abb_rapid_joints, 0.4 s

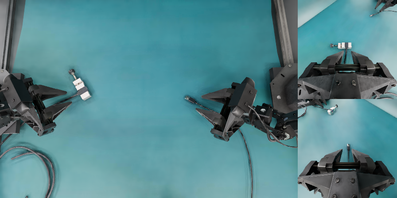R joints 32 6 66 73 -48 -17, -19 -159 46, 37 74 -57, 87 -49 -6, 36. L joints -43 -6 80 -85 -51 19, 5 238 52, 40 -70 -59, -86 -50 1, 29. Camera -128 -2 674, 20 0 -98, -2 -100 0
T_ROB_R: MoveAbsJ [31.6,5.5,66.2,72.7,-47.6,-17.4], vmax, fine, tool0;
T_ROB_R: g_MoveTo 35.7;
T_ROB_L: MoveAbsJ [-43.2,-6.4,79.9,-84.8,-50.9,19.2], vmax, fine, tool0;
T_ROB_L: g_MoveTo 28.7;

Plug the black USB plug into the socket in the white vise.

T_ROB_R: MoveAbsJ [26.8,8.4,67.2,62.5,-47.1,-8.1], vmax, fine, tool0;
T_ROB_R: g_MoveTo 34.4;
T_ROB_L: MoveAbsJ [-43.2,-6.8,80.5,-84.4,-50.9,19.3], vmax, fine, tool0;
T_ROB_L: g_MoveTo 28.0;
